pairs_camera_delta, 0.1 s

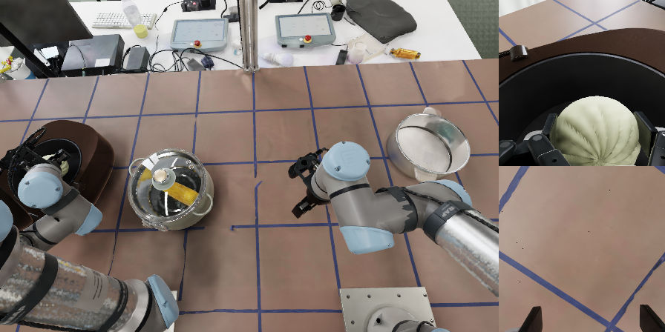R 186 113 702, 3 41 91, 80 -56 22, 88. L -657 -7 759, -60 -21 77, 62 -72 30, 72. Camera 803, -4 -40 -91

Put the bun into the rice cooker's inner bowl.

R: position x=+0 y=+0 z=+0 | L: position x=-7 y=+7 z=+17 rotation rx=+0.5 ry=-0.4 rz=+0.5 grip=-41
